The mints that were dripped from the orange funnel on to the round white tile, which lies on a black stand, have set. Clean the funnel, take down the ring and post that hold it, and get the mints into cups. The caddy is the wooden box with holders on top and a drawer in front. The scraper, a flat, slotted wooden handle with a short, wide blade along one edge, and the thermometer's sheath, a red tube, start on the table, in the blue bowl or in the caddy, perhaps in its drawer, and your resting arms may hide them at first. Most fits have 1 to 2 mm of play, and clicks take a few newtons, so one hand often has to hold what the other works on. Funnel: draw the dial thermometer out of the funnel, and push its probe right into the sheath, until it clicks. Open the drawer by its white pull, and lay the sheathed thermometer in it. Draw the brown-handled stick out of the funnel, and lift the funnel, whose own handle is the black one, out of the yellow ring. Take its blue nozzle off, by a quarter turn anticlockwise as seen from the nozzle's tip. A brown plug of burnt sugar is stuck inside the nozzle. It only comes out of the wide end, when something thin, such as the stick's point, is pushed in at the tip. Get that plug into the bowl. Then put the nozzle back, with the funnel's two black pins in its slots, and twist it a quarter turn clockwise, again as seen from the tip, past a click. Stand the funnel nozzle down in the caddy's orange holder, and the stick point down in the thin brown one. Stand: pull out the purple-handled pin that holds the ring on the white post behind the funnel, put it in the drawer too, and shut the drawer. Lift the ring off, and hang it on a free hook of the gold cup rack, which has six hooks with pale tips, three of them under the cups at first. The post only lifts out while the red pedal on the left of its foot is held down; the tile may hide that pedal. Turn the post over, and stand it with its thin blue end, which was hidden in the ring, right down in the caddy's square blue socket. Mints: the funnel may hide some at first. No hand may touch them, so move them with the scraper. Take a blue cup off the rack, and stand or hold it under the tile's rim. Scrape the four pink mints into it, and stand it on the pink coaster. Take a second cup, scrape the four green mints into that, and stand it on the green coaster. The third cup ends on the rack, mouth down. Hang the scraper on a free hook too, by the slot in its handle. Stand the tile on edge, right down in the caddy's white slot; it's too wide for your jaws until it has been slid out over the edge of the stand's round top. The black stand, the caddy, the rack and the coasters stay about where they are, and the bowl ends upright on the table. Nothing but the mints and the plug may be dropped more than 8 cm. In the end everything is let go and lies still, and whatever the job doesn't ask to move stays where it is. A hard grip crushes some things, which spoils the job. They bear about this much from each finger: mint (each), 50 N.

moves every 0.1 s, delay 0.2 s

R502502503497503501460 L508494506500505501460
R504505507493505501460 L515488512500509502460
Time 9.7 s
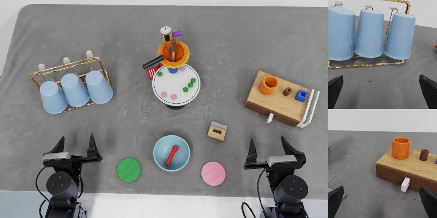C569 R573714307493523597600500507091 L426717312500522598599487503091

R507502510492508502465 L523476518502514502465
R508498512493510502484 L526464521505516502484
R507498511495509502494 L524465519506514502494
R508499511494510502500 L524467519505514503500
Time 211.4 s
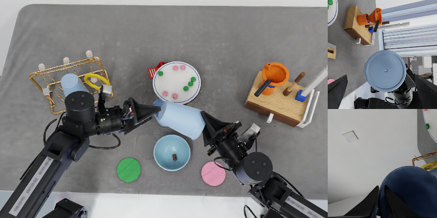C569 R521672313445498584471594483006 L491672312592526528530405490081

L497499497
L499499497
L500498498
L500498498
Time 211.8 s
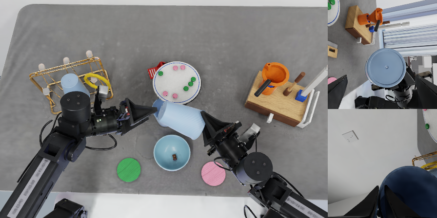C569 R521672313445498584471594483006 L489672312592527528530405491081

L500499498
L500499498
hold
hold
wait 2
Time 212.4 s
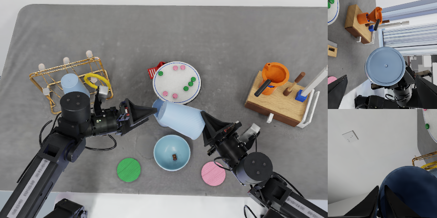C569 R521672313445498584471594483006 L489672311592526528530405491081

R498500501501499495494 L499500496500498503493
R496500501501498491494 L497502492501497507493
R492501502503496485494 L495513488501494512500
R490503503504495480494 L493525486501492515500
R487505504504495478494 L492535487501492515500
R486505505504495477494 L492538489501493513500
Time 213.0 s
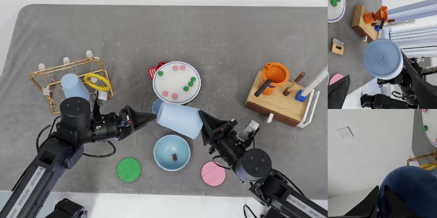C569 R519672314443503582483597484006 L488674307589534531539408490075

R483507505505494477494 L494532493501494510500
R481507505505494478494 L496524496501495508500
R480508505505494478494 L495528495501495508500
R479508506504494479494 L494535492502494510500
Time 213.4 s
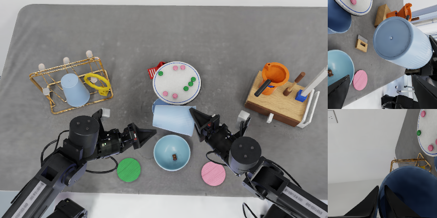C569 R513673316440516578511599488006 L486686302581546537553415491075

R486507505503496485494 L495527495501495508500
R486508505503497486494 L495525496502494508500
R482507507504497485494 L494530492502493510500
R484506507504497486494 L493530492501493510500
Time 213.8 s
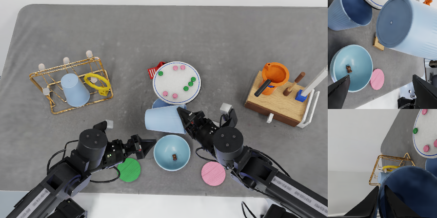C569 R505676318439527575533594493006 L484696299573554541562422493075

R480509508504497484494 L493523495501493508500
R475511510504496481494 L494521496501493508500
R470514512505496478494 L495513498501495505500
R469515512505495477494 L496506501500496502500
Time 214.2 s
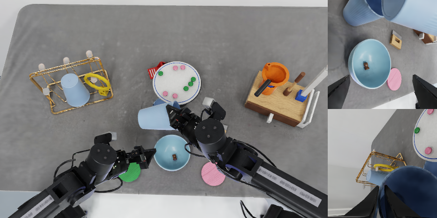C569 R497678321441536573550586498006 L483706294564561546571430494075

R470515513505495477494 L497502502
R470515512505495477494 L498503502
R472516514505496477494 L498503501
R473518515505496477494 L498502501
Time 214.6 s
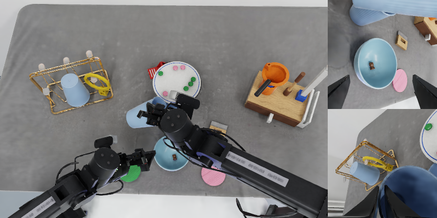C569 R483683325447547570571570507006 L482708294562562548573432495075

R476519516504495477494 L499502501
R478520517504495477494
R482521519505495476494
R484523521505495476494
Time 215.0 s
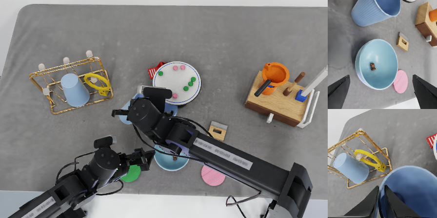C569 R471688330456557569586549515006 L481709294561563549573432496075

R488525524505495476494
R492527526504495476494
R498528530504495476494
R502528532504496477494
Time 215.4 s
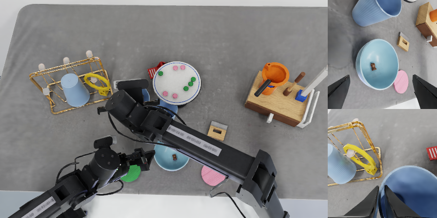C569 R463695338466564569594523524006 L481709294561563549573432496075

R504521522503498483494
R504520517503498486494
R503519516503498487494
R502521517502498488494
